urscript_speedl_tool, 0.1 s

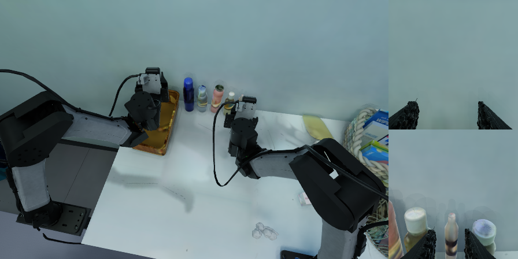R 166 580 434, 19 9 98, 98 -2 -18, 27. L -136 517 507, -2 -3 100, 100 5 3, 51. Camera 710, 0 87 50, 100 0 0

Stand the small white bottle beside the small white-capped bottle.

speedl(in_tool([-0.005, 0.001, -0.025, 0.00, 0.00, 0.00]), a=5) # right
rq_move(186) # right
speedl(in_tool([0.000, 0.000, 0.000, 0.00, 0.00, 0.00]), a=5) # left
rq_move(116) # left
